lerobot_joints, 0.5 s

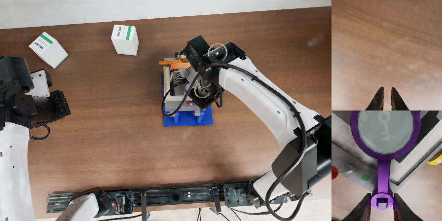R joints 27 103 86 -73 1 -9, 299 -101 148, 1 -2 -100, 57 -82 3, 20. L joints 14 74 75 -71 -2 -4, 269 324 239, 33 11 -94, 30 -95 0, 7. Camera 61 30 791, 31 -1 -95, -7 -100 -1
{"right_j1.pos": 26.8, "right_j2.pos": 102.9, "right_j3.pos": 85.6, "right_j4.pos": -72.9, "right_j5.pos": 0.9, "right_j6.pos": -9.0, "right_grip.pos": 22, "left_j1.pos": 14.4, "left_j2.pos": 74.0, "left_j3.pos": 75.4, "left_j4.pos": -71.0, "left_j5.pos": -1.9, "left_j6.pos": -3.9, "left_grip.pos": 8}

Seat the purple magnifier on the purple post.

{"right_j1.pos": 26.8, "right_j2.pos": 102.9, "right_j3.pos": 85.5, "right_j4.pos": -72.8, "right_j5.pos": 0.9, "right_j6.pos": -9.1, "right_grip.pos": 38, "left_j1.pos": 14.4, "left_j2.pos": 74.0, "left_j3.pos": 75.4, "left_j4.pos": -71.0, "left_j5.pos": -1.9, "left_j6.pos": -3.9, "left_grip.pos": 7}
